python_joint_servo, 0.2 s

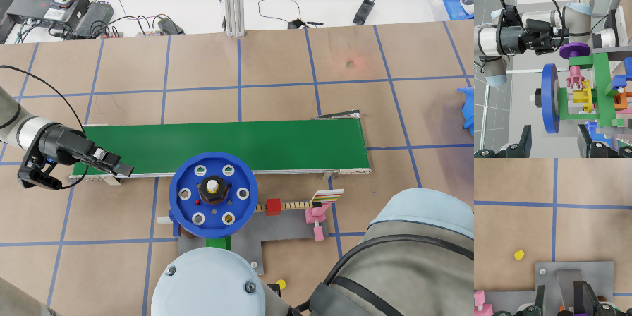R joints 138 -102 112 -100 -91 225, 173 9 274, 0 0 -100, -4 100 0, 40. L joints -65 -115 -98 -154 49 -82, 403 216 289, -40 -91 10, 1 -11 -99, 48. Camera 179 -22 807, 41 3 -91, -2 -100 -5
right.servo_j([2.405, -1.788, 1.958, -1.749, -1.580, 3.918])
right.gripper.move(0.040)
left.servo_j([-1.141, -2.011, -1.705, -2.683, 0.849, -1.427])
left.gripper.move(0.048)

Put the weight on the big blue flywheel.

right.servo_j([2.396, -1.882, 2.108, -1.840, -1.607, 3.857])
